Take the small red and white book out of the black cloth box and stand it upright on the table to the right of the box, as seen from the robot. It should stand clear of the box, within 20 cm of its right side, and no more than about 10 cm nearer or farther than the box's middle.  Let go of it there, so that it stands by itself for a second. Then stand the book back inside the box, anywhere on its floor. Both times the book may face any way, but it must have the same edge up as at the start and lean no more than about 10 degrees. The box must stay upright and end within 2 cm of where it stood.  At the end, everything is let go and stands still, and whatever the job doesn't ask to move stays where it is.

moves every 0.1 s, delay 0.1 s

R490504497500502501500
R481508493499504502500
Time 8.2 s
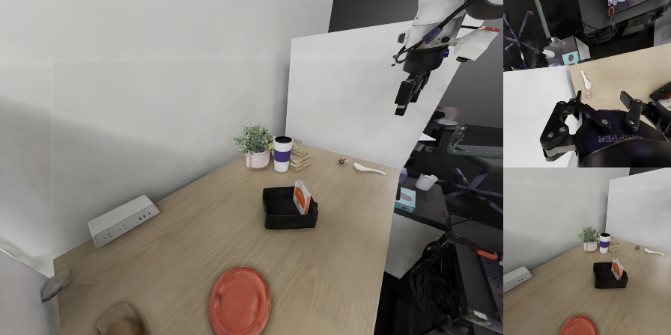C532 R621536383524596515424528441088e675446277

R468512489499507503500
R458516487499509504500
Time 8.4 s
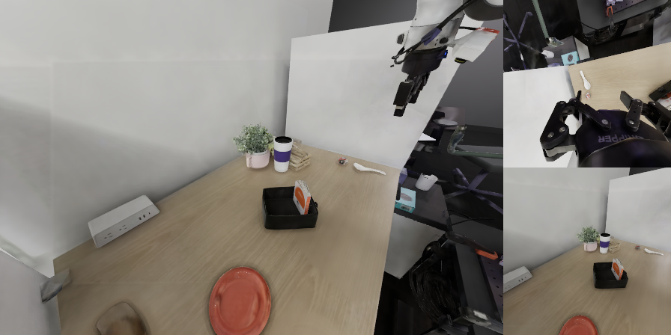C532 R620537381524596514423527443088e674446278

R459514489499508504500
R457514490499509505500
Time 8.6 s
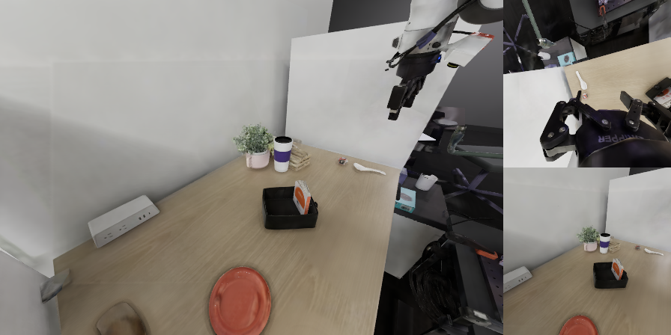C532 R614539379523597513420526445088e673446279

R456514491499509505500
R455514491499510505500
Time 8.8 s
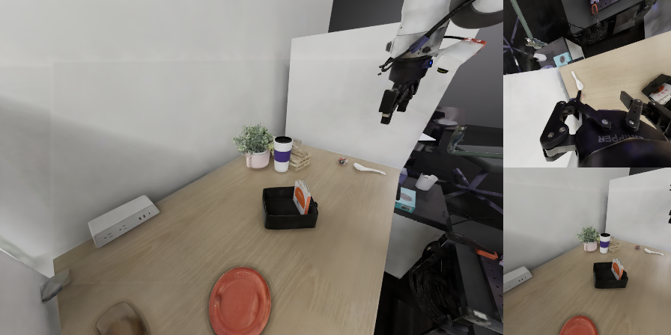C532 R609542377521597511418524448088e671447281

R453515490499510505500
R452516489499511505500
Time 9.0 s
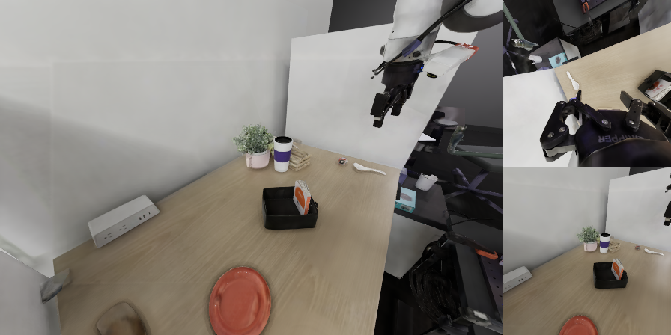C532 R603544375520598510415522452088e668447282

R452516489498511505500
R452516489498511505500
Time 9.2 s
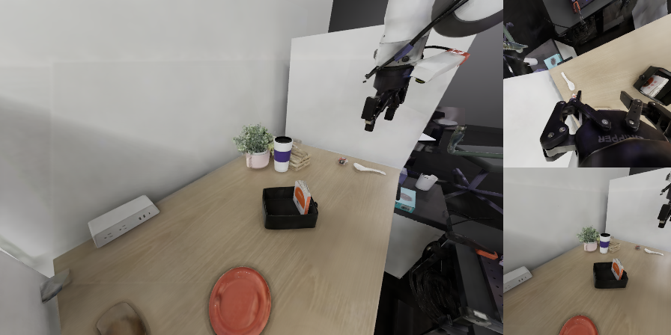C532 R596546373518598509413520455088e666448284

R451516489498511506500
R452516489499511506500
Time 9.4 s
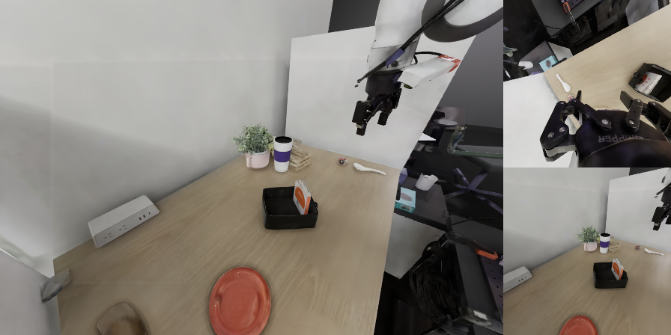C532 R590549370516598507410518460088e663448286

R451516489499511505500
R451516488498511505500
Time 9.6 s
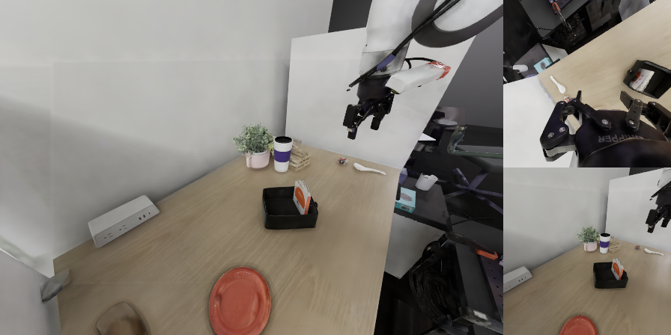C532 R583551368514599506408515464088e660449288

R451516488498510505500
R451517489498511505500
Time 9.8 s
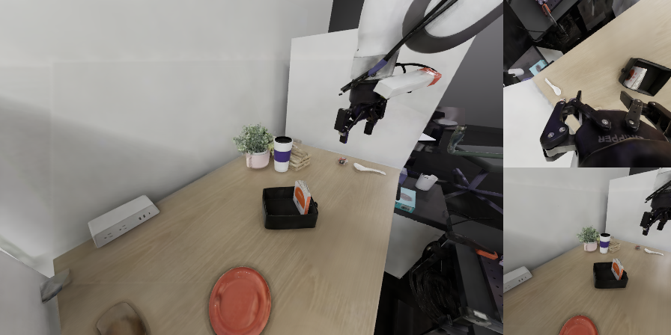C532 R577554366512599505406513468088e657450290

R451518489498511505500
R452518489498511505500
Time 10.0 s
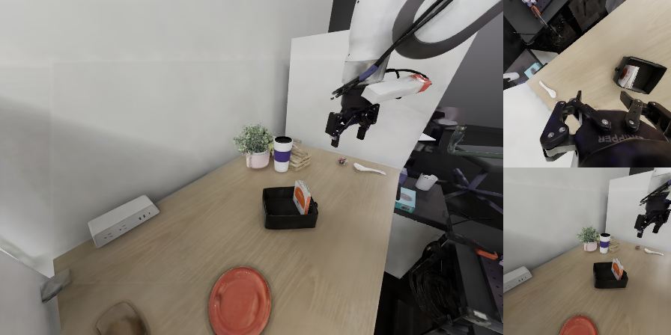C532 R570556364510599504404511472088e654451291

R452519488498511506500
R452520488498511506500
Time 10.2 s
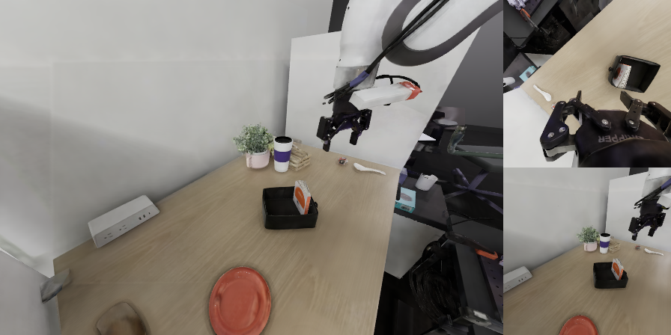C532 R564559362508600503403509477088e651453293

R453520488498511505500
R455523489498510505500
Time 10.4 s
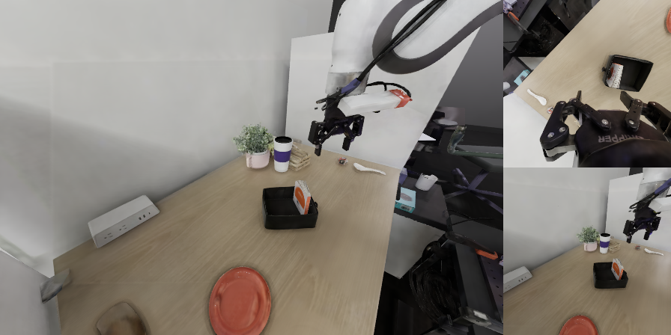C532 R558562360506600502402506482088e648454295

R459523491498510505500
R464522492498509504500
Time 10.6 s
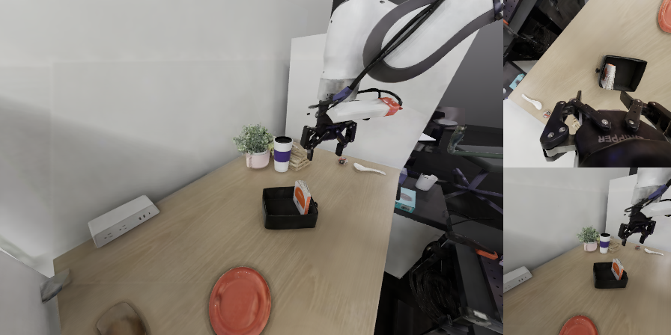C532 R552565358504600502401504486088e645456296

R471518494498507504500
R477516496498505503500
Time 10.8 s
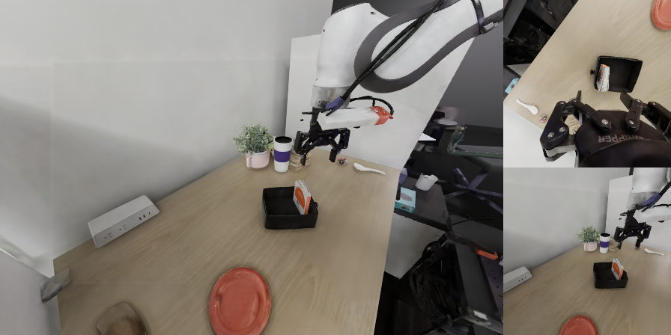C532 R548569356502600501401502489088e642458298

R482514498498504502500
R486512498499503501500
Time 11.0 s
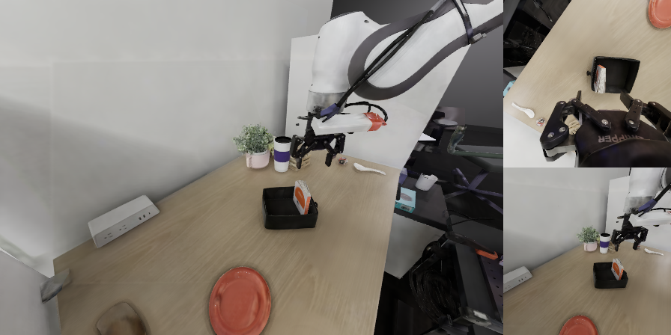C532 R545571356501600501400501491088e640459299

R488511498
R489509498
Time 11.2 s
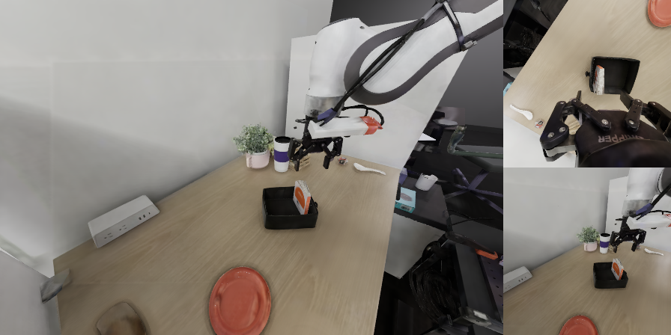C532 R544573355501600500400501492088e639460299

R490509499
R490508499
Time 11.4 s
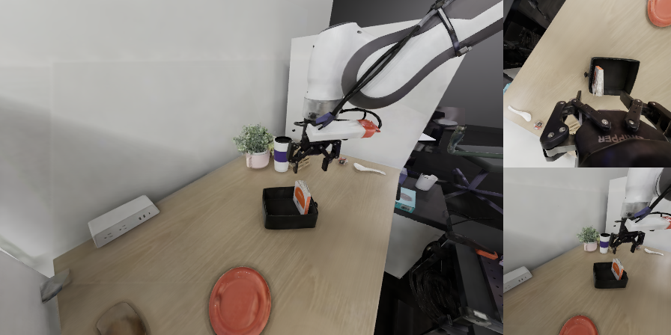C532 R543575355501600500400501492088e638461300

R491509500
R492506500
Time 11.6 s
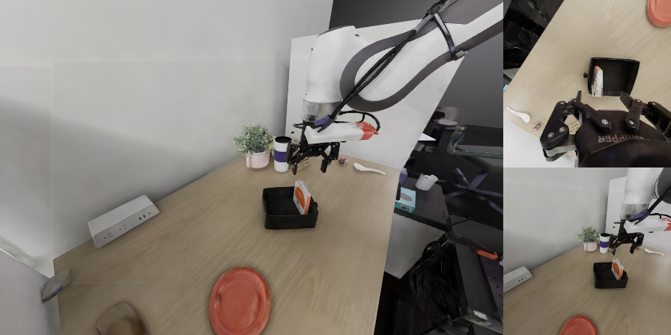C532 R542576355501600500400501492088e637461300

R493504500
R494501501
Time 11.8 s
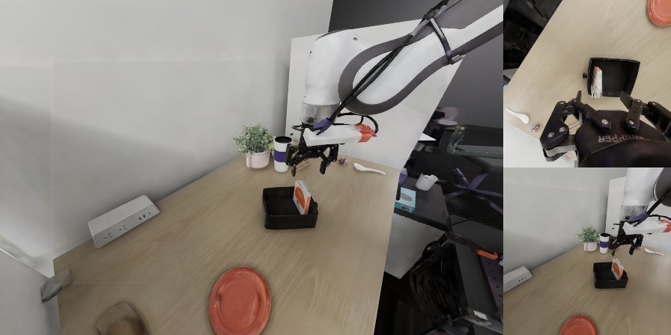C532 R542577354501600500400501492088e636462300

R495500501
R495499501
